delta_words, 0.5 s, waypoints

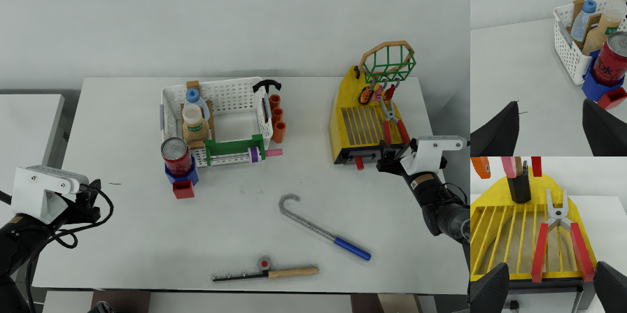R 361 745 391, -4 43 90, 100 2 3, 66. L -290 587 239, 19 58 79, 97 0 -24, 49. Camera 854, -2 90 44, 100 3 0

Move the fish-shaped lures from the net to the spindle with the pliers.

R right 7 up 10 away 12 tipaway 4 tipright 1 open 1 L left 1 tipaway 0 open 1
